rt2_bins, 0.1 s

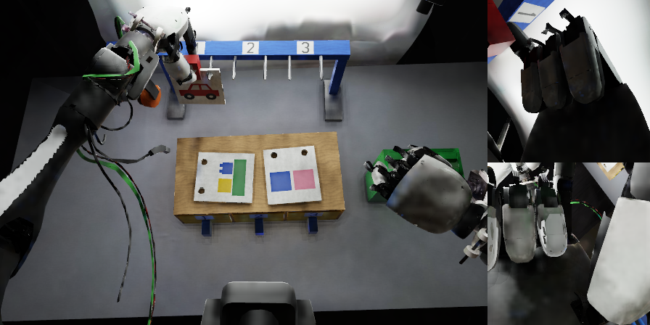R 343 -214 241, 25 34 -90, -45 -79 -42, 47, tips 39 111 70, 42 38 76, 26 76 4, 40 74 -8, 53 73 -26. L 606 142 210, -3 -72 -70, 100 -3 -1, 36, tips 36 -105 72, 36 -43 74, 20 -73 12, 33 -72 -2, 47 -71 -16. Camera 145 -4 862, 35 6 -93, -1 -100 -7

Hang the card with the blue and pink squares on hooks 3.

0 128 128 128 128 128 128 114 128 128 128 128 128 128 128 128 128 128 128 128 128 128 128 127 129 134 129 129 128 140 128 128 128 128 128 128 128 128 128 128 128 128 128 128 128
